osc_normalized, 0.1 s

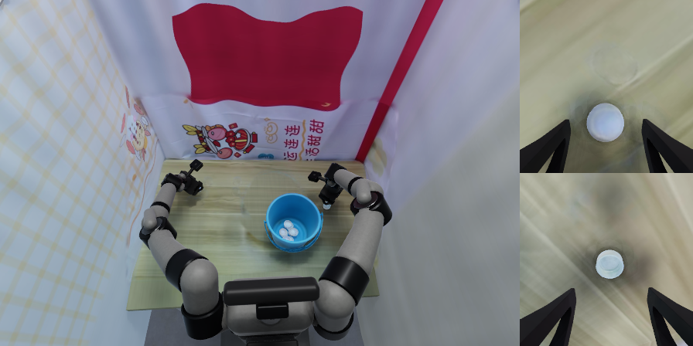R 464 -300 81, 0 -1 -100, 77 -64 1, 60. L 583 286 43, 37 -31 -88, -65 -76 0, 60. Camera -106 23 1179, 54 -2 -84, -5 -100 -1

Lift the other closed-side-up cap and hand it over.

[0.000, 0.000, 0.000, 0.000, 0.000, 0.000, -0.35, -0.001, 0.009, -0.035, 0.001, 0.003, 0.001, -0.35]
